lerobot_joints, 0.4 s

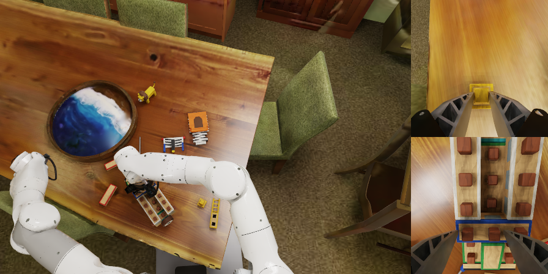R joints 11 -105 -18 -66 -1 -47 66, 362 192 137, 2 3 -100, -58 81 1, 55. L joints -3 -34 57 -40 -164 25 24, 480 699 49, 27 43 -86, 84 -54 0, 18. Camera 55 -39 1285, 41 -1 -91, -4 -100 -1
{"right_j1.pos": 10.8, "right_j2.pos": -104.8, "right_j3.pos": -17.9, "right_j4.pos": -66.1, "right_j5.pos": -1.1, "right_j6.pos": -46.7, "right_j7.pos": 66.4, "right_grip.pos": 68, "left_j1.pos": -3.1, "left_j2.pos": -34.4, "left_j3.pos": 57.4, "left_j4.pos": -40.5, "left_j5.pos": -163.8, "left_j6.pos": 24.6, "left_j7.pos": 24.5, "left_grip.pos": 22}

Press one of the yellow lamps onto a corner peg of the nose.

{"right_j1.pos": 15.7, "right_j2.pos": -100.3, "right_j3.pos": -16.9, "right_j4.pos": -69.4, "right_j5.pos": 3.6, "right_j6.pos": -43.4, "right_j7.pos": 70.0, "right_grip.pos": 70, "left_j1.pos": -30.2, "left_j2.pos": -21.7, "left_j3.pos": 62.2, "left_j4.pos": -63.8, "left_j5.pos": -136.1, "left_j6.pos": 41.7, "left_j7.pos": 21.6, "left_grip.pos": 5}
